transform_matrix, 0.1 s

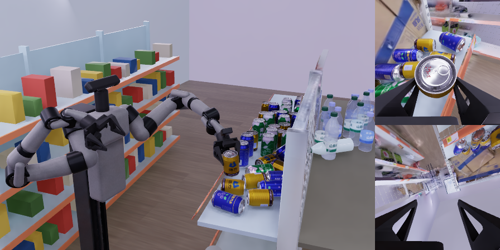R 319 -244 278, 93 4 -36, 8 95 30, 89. L 574 163 101, 61 -58 -53, -73 -67 -12, 65. Base. Camera 1212 -1172 795, -50 79 -34, 84 54 0
right matrix: -0.350 0.079 0.933 0.319 0.312 0.949 0.037 -0.244 -0.883 0.305 -0.357 0.278; gripper: 0.089
left matrix: 0.288 -0.735 0.614 0.574 -0.464 -0.668 -0.582 0.163 0.838 -0.118 -0.533 0.101; gripper: 0.065
base: 0.000 0.000 0.000

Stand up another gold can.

right matrix: -0.349 0.079 0.934 0.319 0.314 0.949 0.037 -0.244 -0.883 0.306 -0.356 0.278
left matrix: 0.360 -0.646 0.673 0.573 -0.341 -0.762 -0.550 0.161 0.868 -0.031 -0.495 0.093; gripper: 0.052
